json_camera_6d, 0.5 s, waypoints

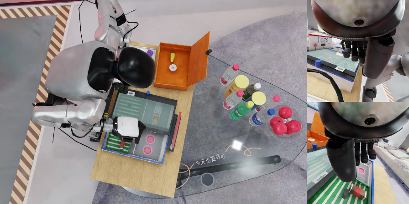R -87 148 1195, 8 42 91, 98 -18 -1, 36, tips 7 84 207, -10 171 200, -14 78 131, -32 79 122, -52 87 115. L -192 -59 1230, -62 40 68, 6 -84 54, 29, tips -57 -95 195, -71 -170 185, -50 -79 119, -66 -79 108, -83 -83 96. Camera 1457, 0 -27 -96
{"right": {"position": [-0.087, 0.148, 1.195], "rotation": [-0.154, -0.892, 0.424, 0.985, -0.175, -0.010], "gripper": 0.036, "thumb": [0.007, 0.084, 0.207], "index": [-0.010, 0.171, 0.200], "middle": [-0.014, 0.078, 0.131], "ring": [-0.032, 0.079, 0.122], "little": [-0.052, 0.087, 0.115]}, "left": {"position": [-0.192, -0.059, 1.230], "rotation": [-0.782, -0.379, -0.495, 0.061, -0.837, 0.544], "gripper": 0.029, "thumb": [-0.057, -0.095, 0.195], "index": [-0.071, -0.170, 0.185], "middle": [-0.050, -0.079, 0.119], "ring": [-0.066, -0.079, 0.108], "little": [-0.083, -0.083, 0.096]}}

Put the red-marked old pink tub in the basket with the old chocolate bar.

{"right": {"position": [-0.157, 0.119, 1.187], "rotation": [-0.019, -0.963, 0.269, 0.997, -0.040, -0.072], "gripper": 0.000, "thumb": [0.007, 0.084, 0.207], "index": [-0.010, 0.171, 0.200], "middle": [-0.014, 0.078, 0.131], "ring": [-0.032, 0.079, 0.122], "little": [-0.051, 0.087, 0.115]}, "left": {"position": [-0.191, -0.059, 1.230], "rotation": [-0.782, -0.379, -0.494, 0.061, -0.836, 0.545], "gripper": 0.030, "thumb": [-0.057, -0.095, 0.195], "index": [-0.071, -0.170, 0.185], "middle": [-0.050, -0.079, 0.119], "ring": [-0.066, -0.079, 0.108], "little": [-0.083, -0.083, 0.096]}}
